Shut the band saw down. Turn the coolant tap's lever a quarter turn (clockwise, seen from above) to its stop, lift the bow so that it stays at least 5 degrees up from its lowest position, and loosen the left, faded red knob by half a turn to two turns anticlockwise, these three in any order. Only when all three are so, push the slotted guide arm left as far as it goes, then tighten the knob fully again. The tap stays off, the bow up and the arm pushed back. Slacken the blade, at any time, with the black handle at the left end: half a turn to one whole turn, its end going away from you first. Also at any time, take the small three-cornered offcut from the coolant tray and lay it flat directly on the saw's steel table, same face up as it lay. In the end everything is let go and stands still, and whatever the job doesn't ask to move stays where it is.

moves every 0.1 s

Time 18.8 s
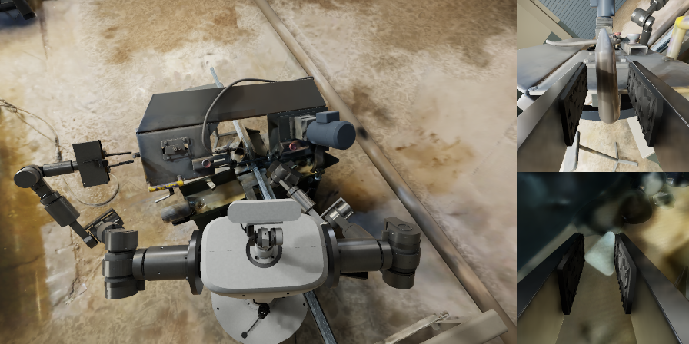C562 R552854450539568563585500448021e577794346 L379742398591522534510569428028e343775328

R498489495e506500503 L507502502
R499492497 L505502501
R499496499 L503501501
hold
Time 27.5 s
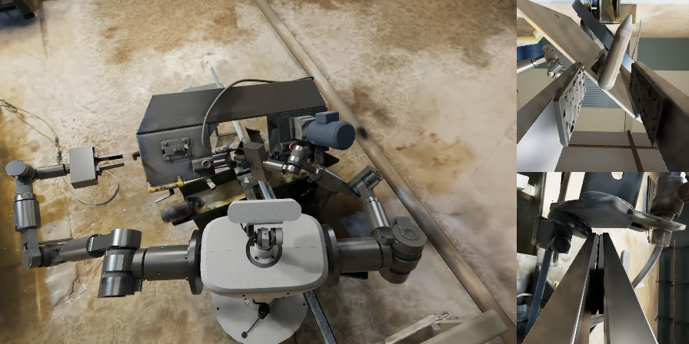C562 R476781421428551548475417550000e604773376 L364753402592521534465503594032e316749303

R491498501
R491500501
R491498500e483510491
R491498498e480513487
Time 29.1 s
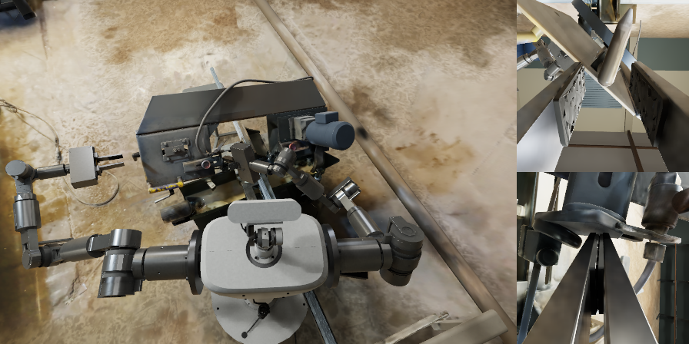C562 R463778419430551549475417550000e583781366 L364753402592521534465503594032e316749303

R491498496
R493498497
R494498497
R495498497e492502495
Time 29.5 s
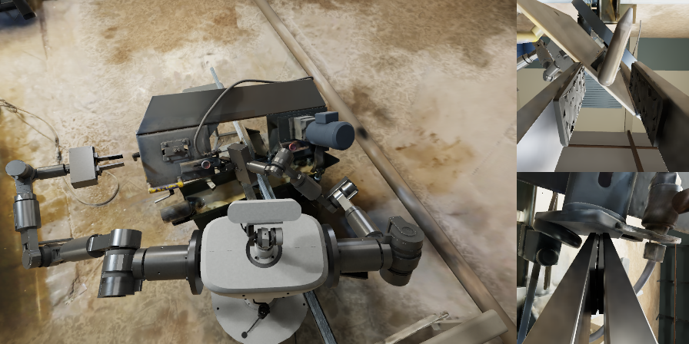C562 R461778418430551549475417550000e581781366 L364753402592521534465503594032e316749303

R495499498e492503495
R495499497
R495499497
R495499498
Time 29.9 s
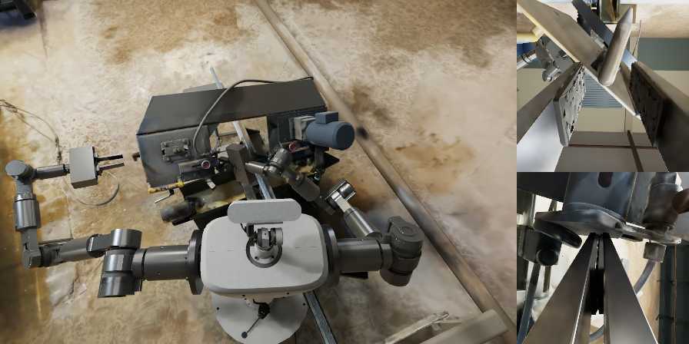C562 R459778418430551549475417550000e578781364 L364753402592521534465503594032e316749303

R495498498
R495498498
R495499497
R495498497
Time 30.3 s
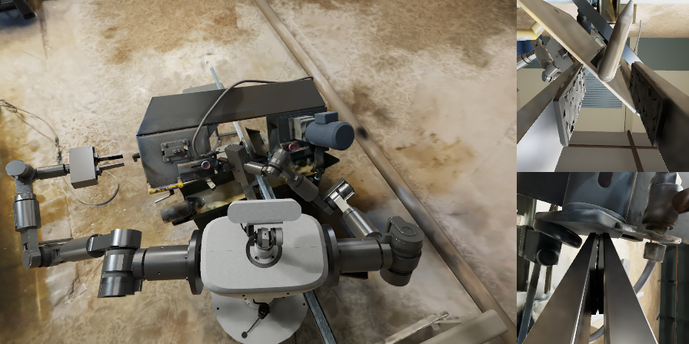C562 R458778417430552549474418551000e577781364 L364753402592521534465503594032e316749303

R494497497
R500500500500500500500
R500500500
R498498499
R500498499
R501498499
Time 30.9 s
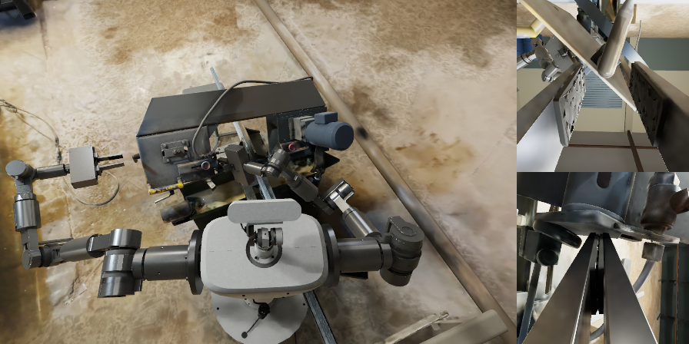C562 R458779417430552549474418551000e577781364 L364753402592521534465503594032e316749303

R500499500
hold
R506497498
R511495496
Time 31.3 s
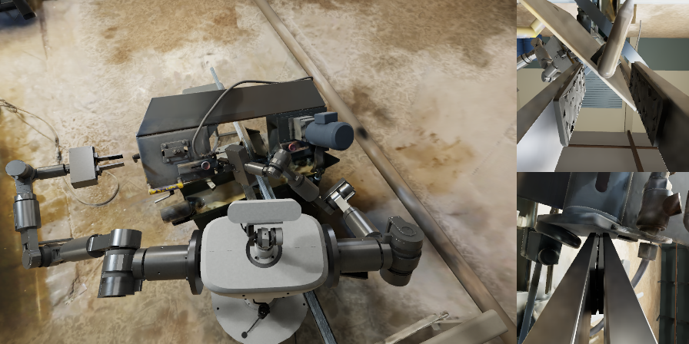C562 R459777416429552549474417550000e578781364 L364753402592521534465503594032e316749303

R515488490
R516481484
R510488490
R503497498
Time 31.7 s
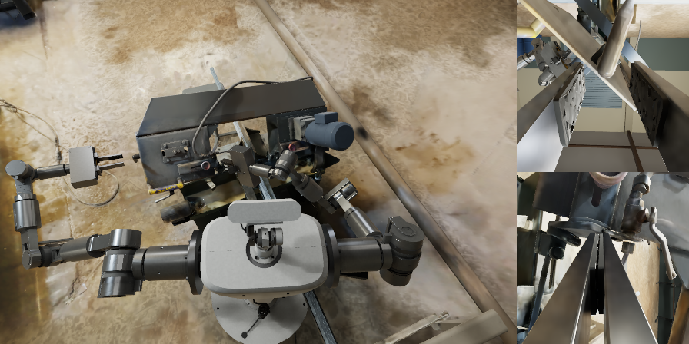C562 R463771411429551548474417550000e580780365 L364753402592521534465503594032e316749303

hold
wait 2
R495499496506497495540
R490497492511494490540
R485494488516491485530
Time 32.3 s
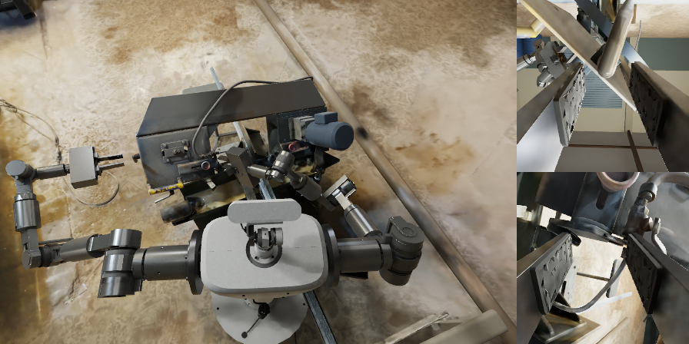C562 R461771409432553551460415535044e576776368 L364753402592521534465503594032e316749303

R483492486520490482507
R482492485521489482500e475484505
R481491485521489482500e472488499
R481494486518490484500
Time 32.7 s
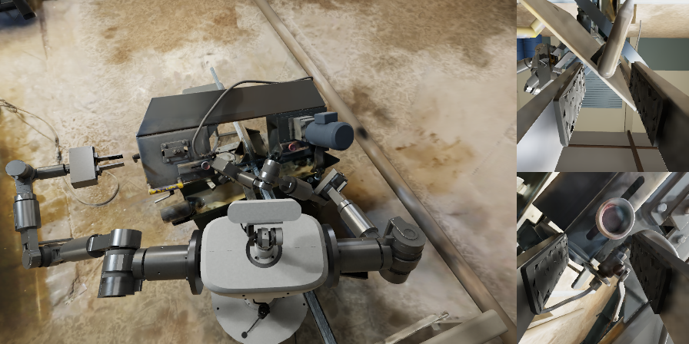C562 R454768403436553556438421504046e568770370 L364753402592521534465503594032e316749303

R481494488517491485500
R486499497511495491500e481500491
R489503504504498496500e486513482
R495505502
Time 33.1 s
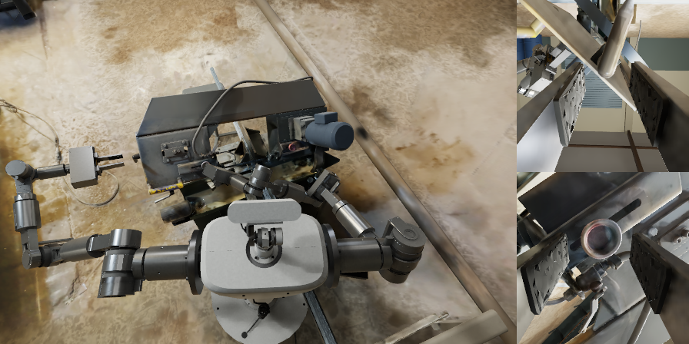C562 R449768403440553560429430490046e562769368 L364753402592521534465503594032e316749303

hold
hold
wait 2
R495504505
R489507509
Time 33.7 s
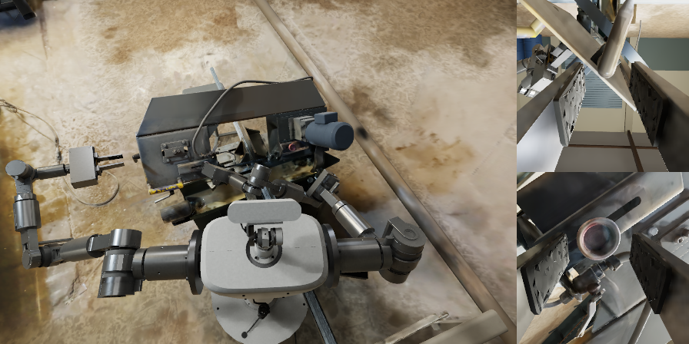C562 R447769404439552559430430490046e561769367 L364753402592521534465503594032e316749303

R488509509500499501500e494509488
R489508509e493511486
R494506504
R498501501
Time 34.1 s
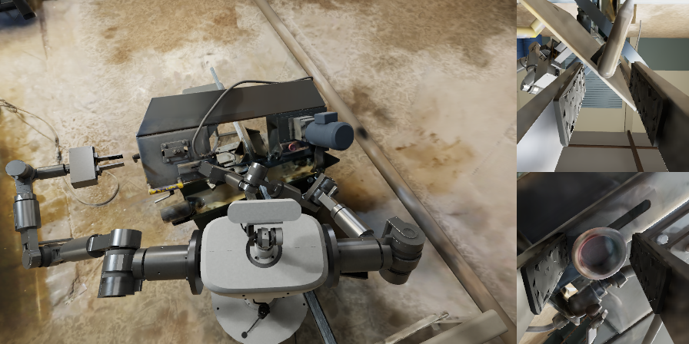C562 R444772406438552559430429489046e559772364 L364753402592521534465503594032e316749303

hold
hold
hold
R500500500500500500475
R501500500500500500475
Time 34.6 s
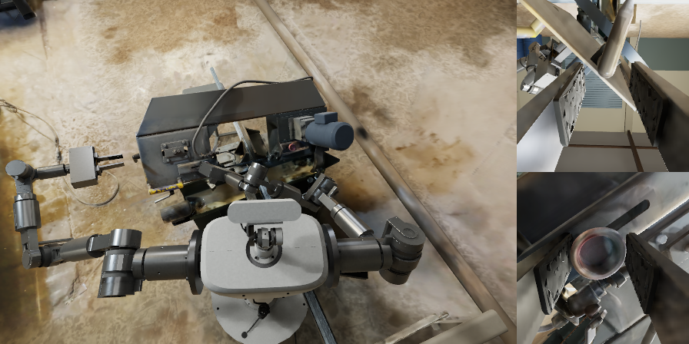C562 R444772406438552559430429489037e559772364 L364753402592521534465503594032e316749303

R500500500500500500484
R500501500500500500484e498503496
R500500500494506507484e494509486
R500500500487512513490
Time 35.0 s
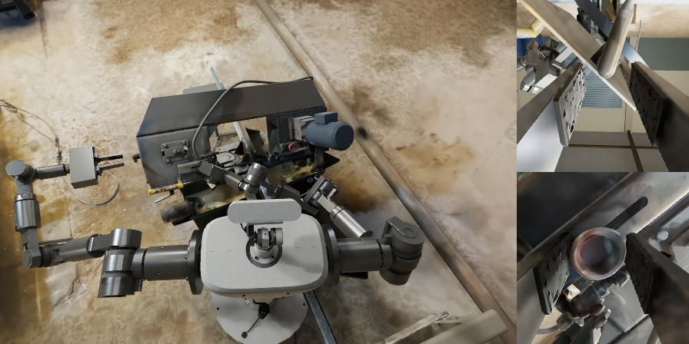C562 R444772406438552559434425498037e558774360 L364753402592521534465503594032e316749303

R500501500478519522490
R500500499472524529490
R500502499470525530490e491509480
R500503498470525530490e499500499
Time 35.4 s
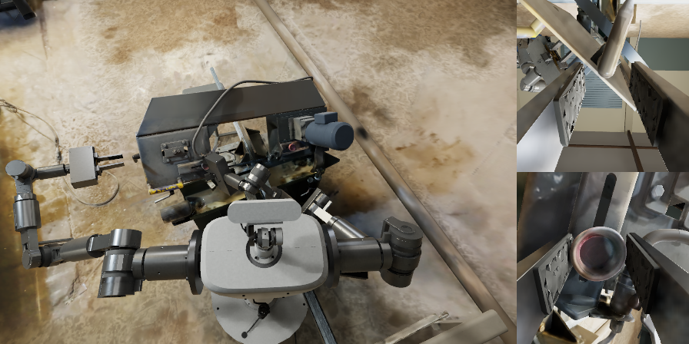C562 R444772407438552559478416550037e553780350 L364753402592521534465503594032e316749303

R500500500471526530490
R500500500470526530490
R500500500470525530490e501498504
R500501500470525530490e502498505
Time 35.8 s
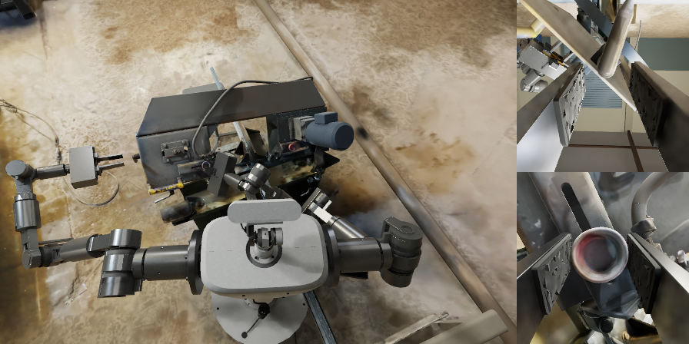C562 R444772407439552559536452580038e553779350 L364753402592521534465503594032e316749303

R500501500471525529490
R500500499470526530490
R500500499470526530490e501499502
R500501500471525530490e503499504
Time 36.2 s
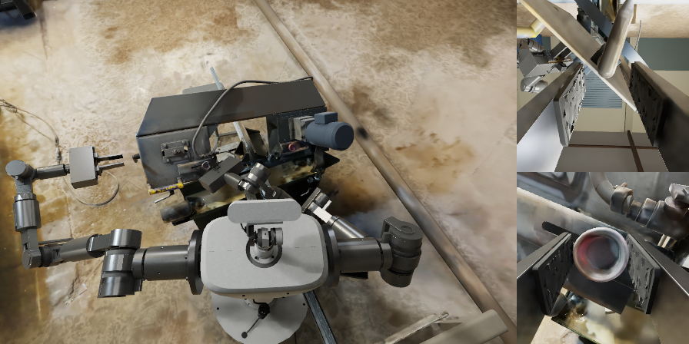C562 R444772407439553559575514565037e553779350 L364753402592521534465503594032e316749303

R500500500471525530490
R500500500471526530490
R500501500470526530490e501499502
R500500500471525530490e503499504
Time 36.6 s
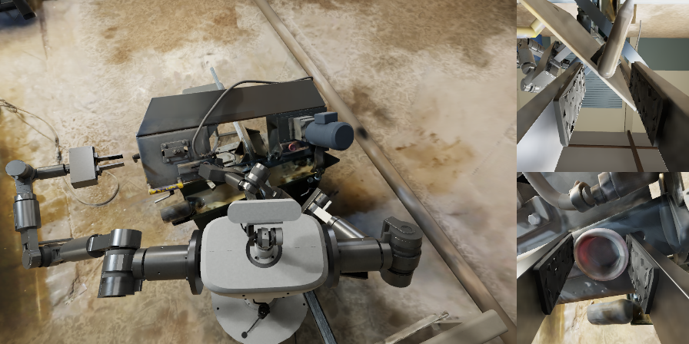C562 R444772407439552559572568514037e553779350 L364753402592521534465503594032e316749303

R500500500471525529490
R500501500471525529490
R500501500473523527490
R500500500475521525490e502500503
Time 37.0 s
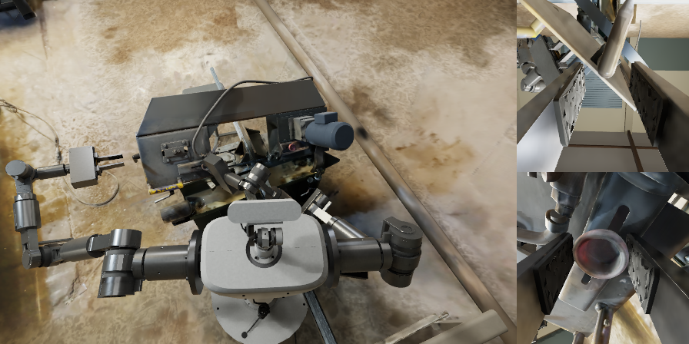C562 R444773407439553559534585459037e553780349 L364753402592521534465503594032e316749303

R500500499480518521490e502500503
R500500500483515518490
R500500500485512515490
R500500500488510512490e502499503
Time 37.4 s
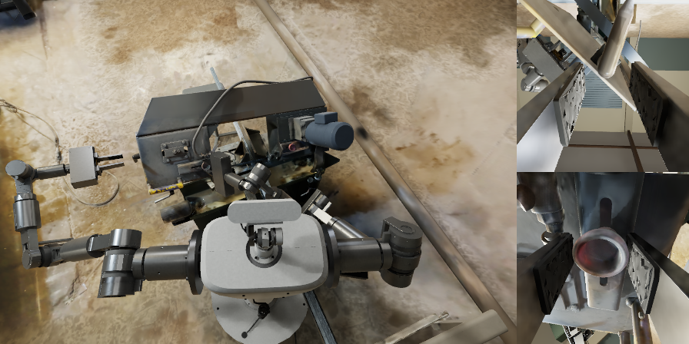C562 R444773407438553559505577436037e553780349 L364753402592521534465503594032e316749303

R500500500493506507490e503498505
R500500500497503503490
R500500500498502502490
hold
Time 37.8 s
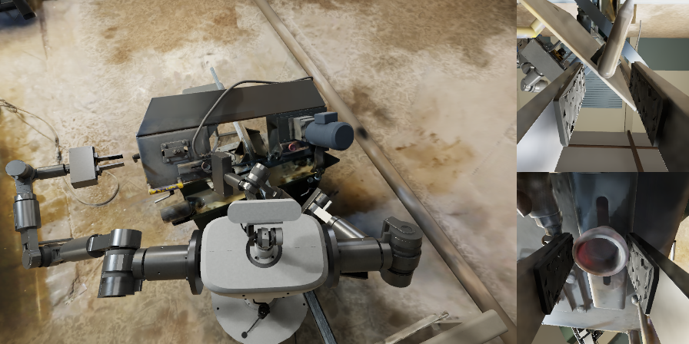C562 R444772407439553559501575434037e553780350 L364753402592521534465503594032e316749303

hold
R500501500498501502514
R500501500499501501506
hold
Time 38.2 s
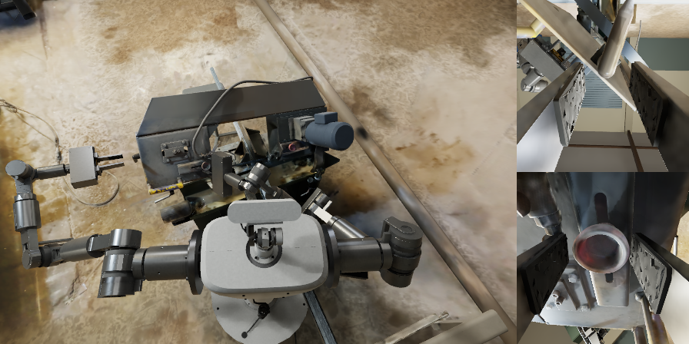C562 R444772406438552559498573432044e553780350 L364753402592521534465503594032e316749303

hold
hold
hold
hold
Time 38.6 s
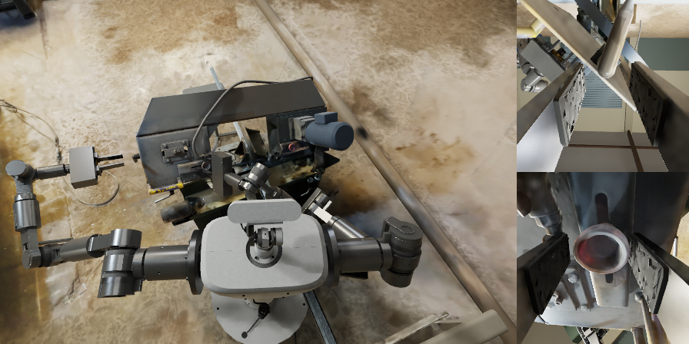C562 R444772406438552559498574432044e554780350 L364753402592521534465503594032e316749303

R506494494
R512489488
R521486482e512499511
R527484477e515499514
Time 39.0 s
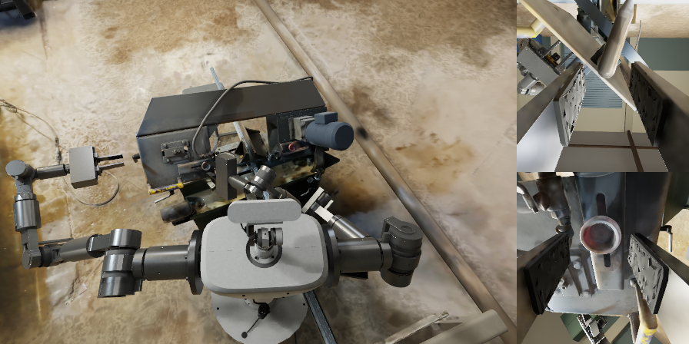C562 R450767400438552559498574433043e555780351 L364753402592521534465503594032e316749303

R523488484
R515492490
R507496495
Re504497506
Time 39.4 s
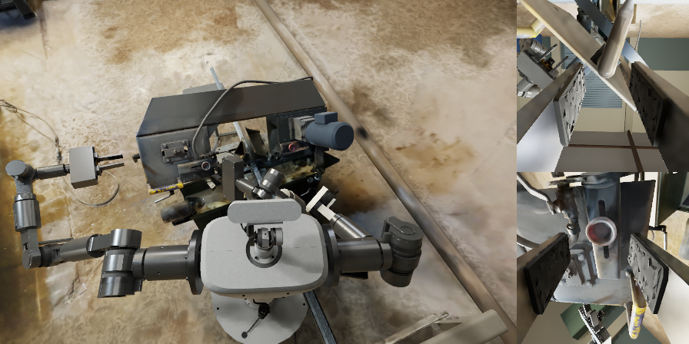C562 R456763396437551559498574433043e558780354 L364753402592521534465503594032e316749303

Re503497506
hold
hold
hold
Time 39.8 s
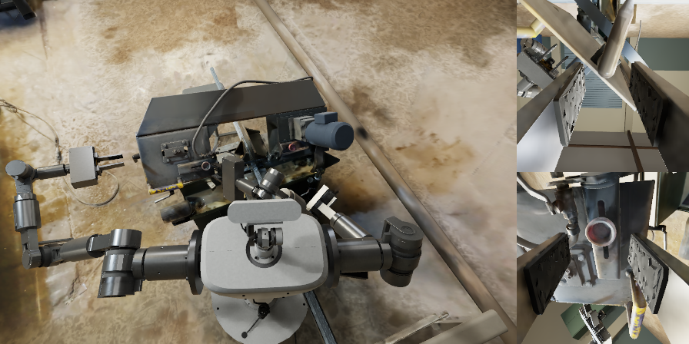C562 R456763396437551559498574433043e558779355 L364753402592521534465503594032e316749303

hold
hold
hold
hold
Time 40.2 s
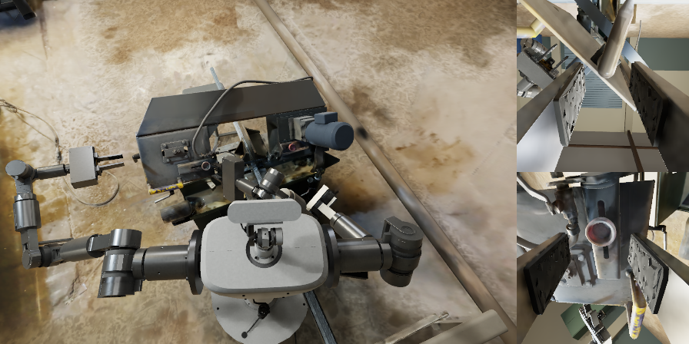C562 R456763396437551559498574433043e558779355 L364753402592521534465503594032e316749303

hold
hold
hold
hold
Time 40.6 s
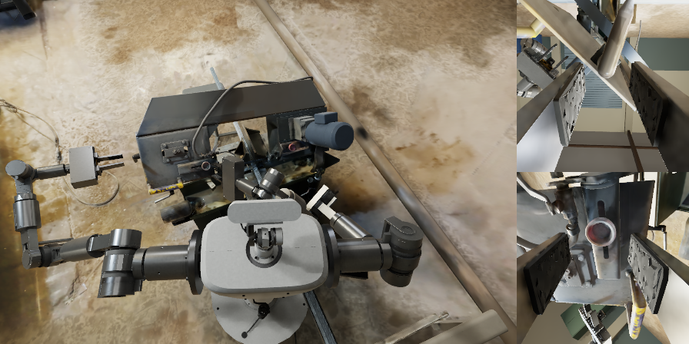C562 R456763396437551559498574433043e558779355 L364753402592521534465503594032e316749303

hold
hold
hold
hold
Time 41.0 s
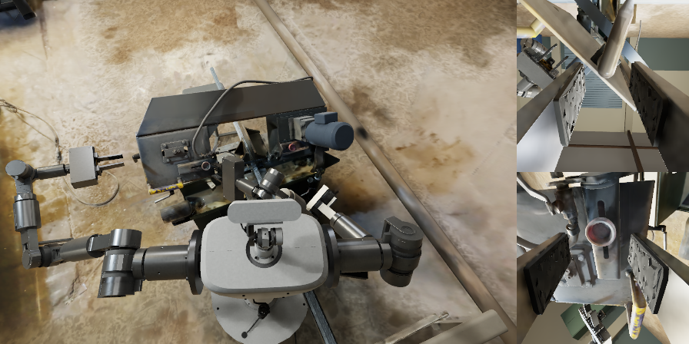C562 R456763396437551559498574433043e558779355 L364753402592521534465503594032e316749303

done
